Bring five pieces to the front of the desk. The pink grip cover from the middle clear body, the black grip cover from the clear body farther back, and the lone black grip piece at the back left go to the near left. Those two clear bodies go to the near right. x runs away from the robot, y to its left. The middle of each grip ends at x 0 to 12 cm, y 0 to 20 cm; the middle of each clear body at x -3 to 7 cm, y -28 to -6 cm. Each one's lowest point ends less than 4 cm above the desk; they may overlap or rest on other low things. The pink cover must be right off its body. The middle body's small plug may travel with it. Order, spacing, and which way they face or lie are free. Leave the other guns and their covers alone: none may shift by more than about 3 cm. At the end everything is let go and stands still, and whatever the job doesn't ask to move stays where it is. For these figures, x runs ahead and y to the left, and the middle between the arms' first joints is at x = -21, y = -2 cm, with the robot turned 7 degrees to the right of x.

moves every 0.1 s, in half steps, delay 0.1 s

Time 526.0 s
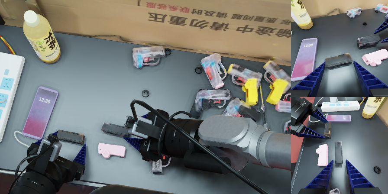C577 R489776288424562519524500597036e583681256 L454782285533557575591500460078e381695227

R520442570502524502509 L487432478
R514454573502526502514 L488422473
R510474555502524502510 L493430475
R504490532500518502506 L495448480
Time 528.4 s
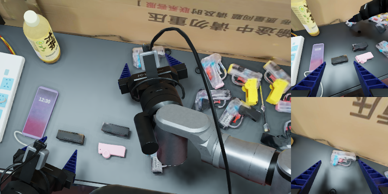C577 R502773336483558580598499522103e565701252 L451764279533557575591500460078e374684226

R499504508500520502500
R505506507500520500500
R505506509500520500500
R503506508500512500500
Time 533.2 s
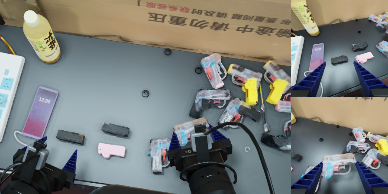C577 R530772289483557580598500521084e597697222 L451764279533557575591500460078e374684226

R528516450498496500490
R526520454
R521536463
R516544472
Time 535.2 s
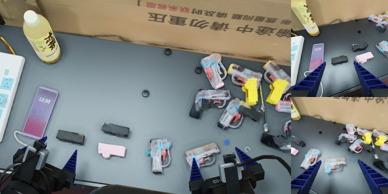C577 R542764274480557579597500524103e608684206 L451764279533557575591500460078e374684226

hold
hold
hold
hold
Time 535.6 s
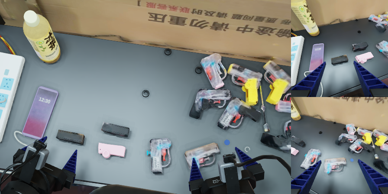C577 R542764274480557579597500524103e608684206 L451764279533557575591500460078e374684226

hold
hold
hold
hold
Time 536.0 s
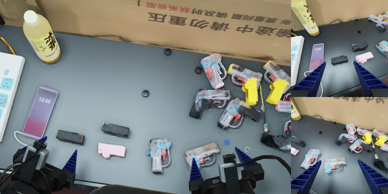C577 R542764274480557579597500524103e608684206 L451764279533557575591500460078e374684226

done
